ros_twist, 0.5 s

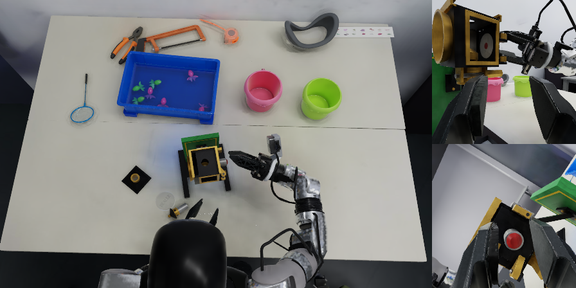R 317 -78 207, 28 93 23, 53 5 -84, 33. L 196 -18 148, 78 -44 45, -49 -87 0, 38. Camera 24 -32 1079, 35 0 -94, 2 -100 1

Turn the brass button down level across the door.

right_twist: {linear: {x: 0.051, y: 0.026, z: 0.025}, angular: {x: -0.30, y: 0.02, z: 0.08}}
right_gripper: {position: 0.000}
left_twist: {linear: {x: 0.000, y: 0.000, z: 0.000}, angular: {x: 0.00, y: 0.00, z: 0.00}}
left_gripper: {position: 0.039}
